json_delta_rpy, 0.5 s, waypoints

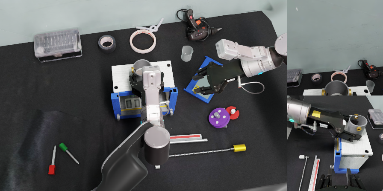R 507 -152 209, 3 84 -54, 100 -3 0, 30. L 567 -5 197, 96 -3 -27, -3 -100 0, 54. Camera 88 58 1110, 41 -6 -91, -14 -99 0

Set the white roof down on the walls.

{"right": {"rotation": {"roll": -0.1, "pitch": 0.0, "yaw": 0.0}}, "left": {"position": {"x": -0.4, "y": -0.3, "z": -7.7}, "rotation": {"roll": 0.0, "pitch": 0.1, "yaw": -0.2}, "grip": 0.62}}
